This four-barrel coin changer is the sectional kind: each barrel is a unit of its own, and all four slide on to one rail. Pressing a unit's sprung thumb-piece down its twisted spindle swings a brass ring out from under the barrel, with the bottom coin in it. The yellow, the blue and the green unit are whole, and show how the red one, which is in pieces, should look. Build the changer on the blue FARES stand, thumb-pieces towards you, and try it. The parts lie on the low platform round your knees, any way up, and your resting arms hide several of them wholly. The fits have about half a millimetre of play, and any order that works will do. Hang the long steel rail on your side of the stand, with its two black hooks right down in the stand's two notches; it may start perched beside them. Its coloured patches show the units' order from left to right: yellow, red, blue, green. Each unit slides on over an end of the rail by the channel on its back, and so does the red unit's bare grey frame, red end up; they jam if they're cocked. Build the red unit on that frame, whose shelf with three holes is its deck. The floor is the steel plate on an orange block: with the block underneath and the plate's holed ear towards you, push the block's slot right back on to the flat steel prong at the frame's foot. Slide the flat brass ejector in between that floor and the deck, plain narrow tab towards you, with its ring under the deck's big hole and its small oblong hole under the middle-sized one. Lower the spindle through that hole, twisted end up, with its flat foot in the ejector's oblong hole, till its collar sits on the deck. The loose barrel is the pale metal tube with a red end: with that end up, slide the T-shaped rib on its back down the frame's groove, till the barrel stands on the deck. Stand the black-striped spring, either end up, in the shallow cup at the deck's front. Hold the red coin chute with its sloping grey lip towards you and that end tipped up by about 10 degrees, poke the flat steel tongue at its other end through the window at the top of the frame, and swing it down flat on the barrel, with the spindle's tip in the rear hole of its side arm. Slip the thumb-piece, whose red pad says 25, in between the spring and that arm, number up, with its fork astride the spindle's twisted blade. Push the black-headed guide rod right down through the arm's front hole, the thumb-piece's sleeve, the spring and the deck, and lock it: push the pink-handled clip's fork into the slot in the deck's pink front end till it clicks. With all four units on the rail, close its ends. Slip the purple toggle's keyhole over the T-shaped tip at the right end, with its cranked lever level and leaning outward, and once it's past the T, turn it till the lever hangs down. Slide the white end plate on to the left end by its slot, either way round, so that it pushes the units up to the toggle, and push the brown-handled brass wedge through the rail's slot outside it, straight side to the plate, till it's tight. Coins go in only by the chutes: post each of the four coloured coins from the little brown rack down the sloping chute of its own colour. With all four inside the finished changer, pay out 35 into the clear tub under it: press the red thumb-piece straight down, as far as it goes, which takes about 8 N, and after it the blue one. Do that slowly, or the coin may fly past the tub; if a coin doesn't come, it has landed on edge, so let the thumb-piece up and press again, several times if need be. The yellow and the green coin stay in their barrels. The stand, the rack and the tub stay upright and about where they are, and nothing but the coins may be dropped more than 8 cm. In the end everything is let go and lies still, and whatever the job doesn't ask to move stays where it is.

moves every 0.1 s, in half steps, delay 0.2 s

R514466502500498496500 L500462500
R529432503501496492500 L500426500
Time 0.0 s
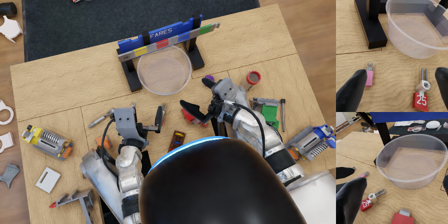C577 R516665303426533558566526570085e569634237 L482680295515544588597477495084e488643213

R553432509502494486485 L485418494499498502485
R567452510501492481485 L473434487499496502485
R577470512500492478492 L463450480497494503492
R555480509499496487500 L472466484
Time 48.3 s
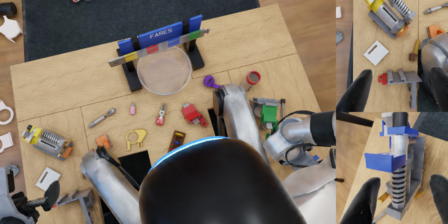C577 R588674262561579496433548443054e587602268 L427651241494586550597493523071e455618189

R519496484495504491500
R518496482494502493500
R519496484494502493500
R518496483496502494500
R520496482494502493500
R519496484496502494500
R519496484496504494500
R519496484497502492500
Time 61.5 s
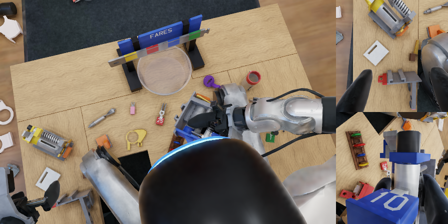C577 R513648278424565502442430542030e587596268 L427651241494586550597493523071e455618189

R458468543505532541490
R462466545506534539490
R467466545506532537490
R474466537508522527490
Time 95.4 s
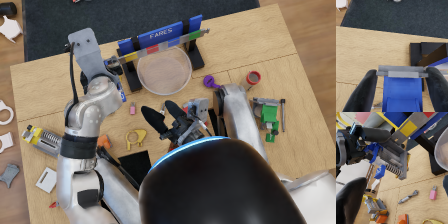C577 R492649289431520570554578531085e564635238 L458648315476569568594499534058e459620243

L520500504502506494490
L522500505502504496490
L527498507502504496490
L527498507
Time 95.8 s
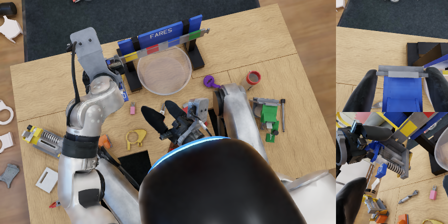C577 R492649289431520570554578531085e564635238 L459648316476569568594499534058e459620243

L527498507502506496490
L529498508502506496490
L531498508502506496490
L535498510502506496490
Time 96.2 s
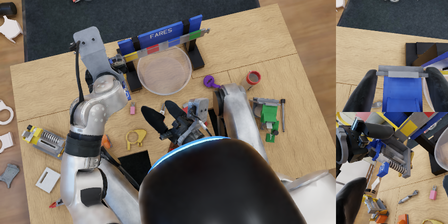C577 R492649289431520570554578531085e564635238 L461648316475569568594499535058e460621244

L533498509502506496490
L533498509502506496490
L527498507502506496490
L522498505502506496490
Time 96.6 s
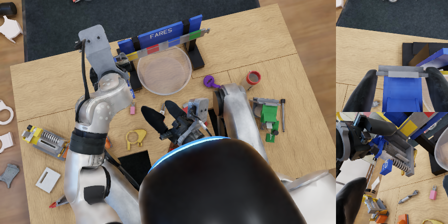C577 R492649289431520570554578531085e564635238 L463648317475569568594499535058e462621245

L520498504502506496490
L519498506502506496490
L517498505502506496490
L518498503502506496490
L516498502502506496490
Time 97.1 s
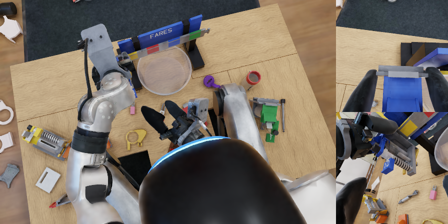C577 R492649289431520570554578531085e564635238 L464648318476569568594499535058e462621245

L516498502502506496490
L516498502502506496490
L518498503502506496490
L518498503502506496490
L516498502501506498490
L520498504502506496490
L526496506502506496490
L532496507502506496490
L531496508502506496490
L531496508502506496490
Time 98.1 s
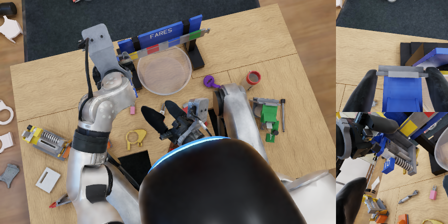C577 R492649289431520570554578531085e564635238 L465648318475569568594499535058e463621246

L535496510502508496490
L535496510502508496490
L531496508502506496490
L534496507502506496490
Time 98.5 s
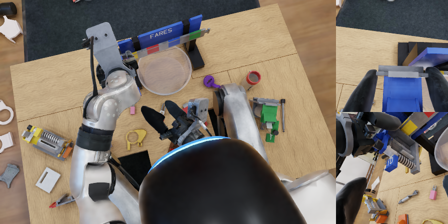C577 R492649289431520570554578531085e564635238 L467648319475570567594499535058e464621247

L536496508502506496490
L537496511502508494490
L533496509502508494490
L533496509502508494490
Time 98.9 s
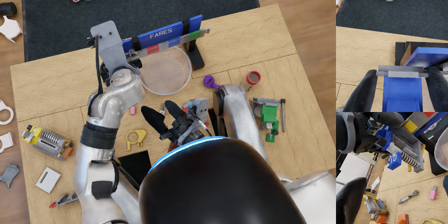C577 R492649289431520570554578531085e564635238 L469648319475570567593499536058e465621248

L536496508502508496490
L539496510502506496490
L534496507503506497490
L533496509504508495490
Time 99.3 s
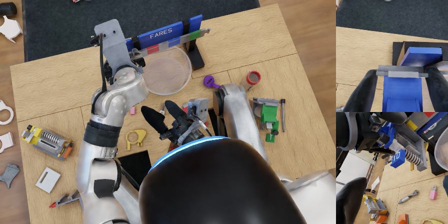C577 R492649289431520570554578531085e564635238 L471647320475570567593499536058e467621249

L535496510502508494490
L539496510502508494490
L534496507502506496490
L534494507502506496490
